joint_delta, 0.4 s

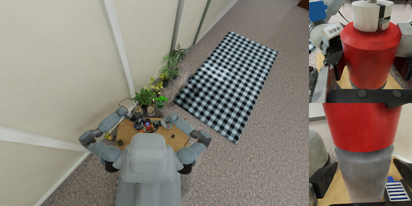R joints -25 50 -43 79 38 21 -63, 300 46 283, -33 91 -25, 94 34 1, 94. L joints 29 -39 28 -90 -40 -12 76, 297 23 368, -39 -88 -29, -92 40 0, 68. Camera -4 -20 1557, 42 -1 -91, 2 -100 2

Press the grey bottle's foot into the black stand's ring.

R498499500504496503505436 L500500500500500500500459
